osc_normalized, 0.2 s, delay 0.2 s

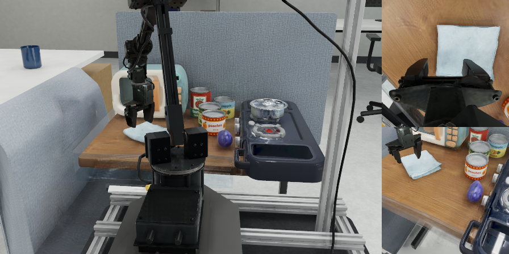R 321 138 61, 1 1 -100, 85 -52 0, 50. Camera -598 -76 398, 93 8 -36, 9 -100 0

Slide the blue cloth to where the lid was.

[-0.005, 0.001, -0.107, 0.002, -0.006, 0.000, -0.98]
